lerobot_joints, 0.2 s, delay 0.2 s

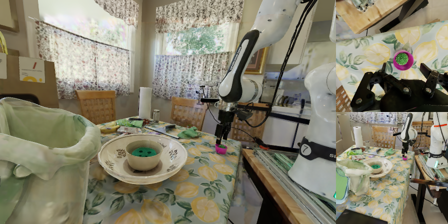R joints -6 6 -33 -165 22 170 -27, 246 -236 55, 0 0 -100, 54 84 0, 88. Camera 436 462 326, 14 -97 -20, -98 -16 8
{"j1.pos": -5.5, "j2.pos": 6.1, "j3.pos": -32.7, "j4.pos": -164.9, "j5.pos": 21.6, "j6.pos": 170.1, "j7.pos": -27.0, "grip.pos": 100}

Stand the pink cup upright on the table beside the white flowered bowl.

{"j1.pos": -5.4, "j2.pos": 5.8, "j3.pos": -32.9, "j4.pos": -165.2, "j5.pos": 21.2, "j6.pos": 170.0, "j7.pos": -26.7, "grip.pos": 100}
